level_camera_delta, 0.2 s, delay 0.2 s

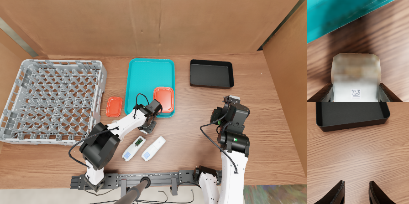R 300 710 243, 20 70 69, 97 -2 -26, 21. L -50 928 215, -1 100 -2, 88 0 -48, 44. Camera 945, -1 93 37, 100 1 0

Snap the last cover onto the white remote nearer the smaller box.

R500500500500500500501 L509470508505501497456
